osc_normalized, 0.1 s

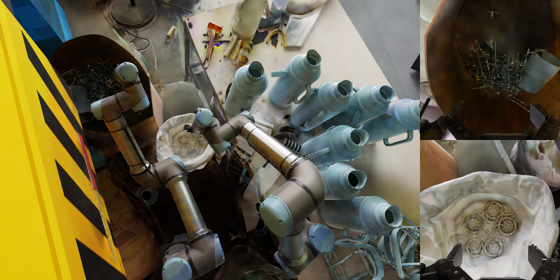R 605 112 589, 11 4 -99, -24 -97 -7, 87. L 936 462 693, 47 32 -82, -57 82 0, 87. Camera 267 214 1782, 23 -13 -96, -19 -98 9

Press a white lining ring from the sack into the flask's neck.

[-0.073, 0.039, -0.130, -0.020, 0.040, 0.090, -1.00, 0.000, 0.000, 0.000, 0.000, 0.000, 0.000, -0.99]
